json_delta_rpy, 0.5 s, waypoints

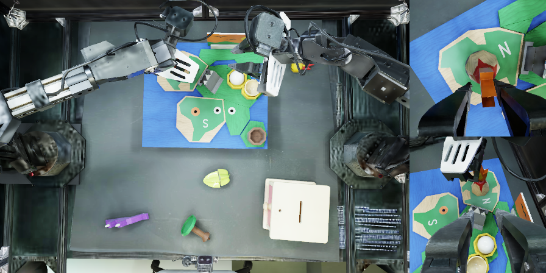R 202 -65 275, 15 79 -59, 98 -19 -1, 23. L 221 79 158, 23 -12 -97, -42 -91 1, 23. Camera 6 -14 861, 5 2 -100, 0 -100 -2

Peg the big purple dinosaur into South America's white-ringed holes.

{"right": {"position": {"x": 0.0, "y": 0.0, "z": 0.2}, "rotation": {"roll": 0.0, "pitch": -0.1, "yaw": 0.0}, "grip": 0.39}, "left": {"position": {"x": -3.9, "y": 1.4, "z": 46.6}, "rotation": {"roll": -1.1, "pitch": -0.8, "yaw": 0.3}, "grip": 0.39}}
